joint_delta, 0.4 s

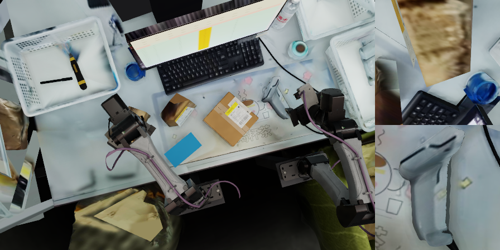R joints -6 60 47 -49 -11 -20, 253 -226 168, 48 14 -87, 28 -96 0, 89. L joints 22 103 109 -84 -2 -106, 335 374 252, 17 11 -98, 76 62 20, 89. Camera 216 207 1247, 6 -1 -100, -26 -97 0

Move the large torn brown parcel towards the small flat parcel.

R500500498500500501501 L501501500500497501501
